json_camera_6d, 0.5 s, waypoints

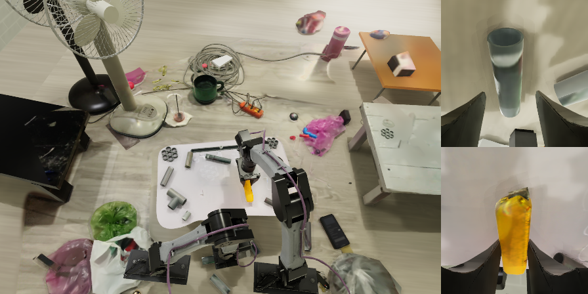R 112 153 1035, -3 50 87, 99 -10 10, 29. L -15 503 1103, 1 55 84, 19 82 -54, 57. Camera 985, 2 -55 -84
{"right": {"position": [0.112, 0.153, 1.035], "rotation": [-0.138, -0.859, 0.492, 0.990, -0.103, 0.098], "gripper": 0.029}, "left": {"position": [-0.015, 0.503, 1.103], "rotation": [0.982, -0.163, 0.095, 0.188, 0.822, -0.538], "gripper": 0.057}}

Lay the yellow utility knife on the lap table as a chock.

{"right": {"position": [0.113, 0.162, 1.047], "rotation": [-0.146, -0.844, 0.515, 0.989, -0.113, 0.095], "gripper": 0.000}, "left": {"position": [-0.016, 0.510, 1.120], "rotation": [0.981, -0.156, 0.118, 0.195, 0.818, -0.541], "gripper": 0.056}}
